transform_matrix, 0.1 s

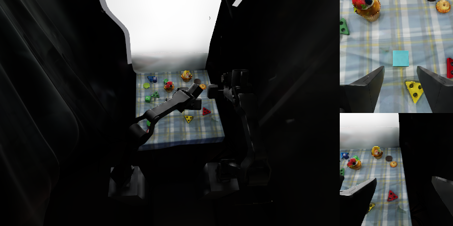R 353 -254 271, 76 -1 -65, 0 -100 1, 86. L 380 -71 88, 50 -4 -86, -7 -100 1, 50. Camera -176 34 979, 49 -3 -87, -5 -100 1
right matrix: 0.652 0.001 0.758 0.353 0.009 -1.000 -0.007 -0.254 0.758 0.011 -0.652 0.271; gripper: 0.086
left matrix: 0.862 -0.074 0.501 0.380 -0.062 -0.997 -0.042 -0.071 0.503 0.005 -0.864 0.088; gripper: 0.050

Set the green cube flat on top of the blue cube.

right matrix: 0.652 0.001 0.758 0.353 0.010 -1.000 -0.007 -0.254 0.758 0.012 -0.652 0.271
left matrix: 0.868 -0.109 0.485 0.398 -0.097 -0.994 -0.050 -0.041 0.487 -0.004 -0.873 0.085
